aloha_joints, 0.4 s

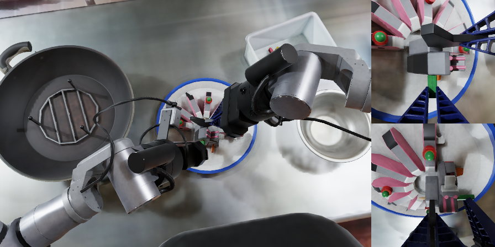R joints -78 -68 79 -108 -92 47 72, 382 -98 106, 10 36 -93, -96 28 0, 8. L joints -38 34 -48 -118 39 68 29, 329 -55 67, 30 -55 -78, -24 -84 49, 12. Camera 155 11 838, 30 -5 -95, -17 -99 0
[-0.661, 0.587, -0.834, -2.062, 0.687, 1.190, 0.499, 0.12, -1.370, -1.184, 1.387, -1.879, -1.613, 0.827, 1.250, 0.08]

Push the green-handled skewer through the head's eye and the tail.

[-0.654, 0.591, -0.832, -2.063, 0.689, 1.177, 0.504, 0.27, -1.368, -1.188, 1.389, -1.889, -1.598, 0.819, 1.260, 0.22]
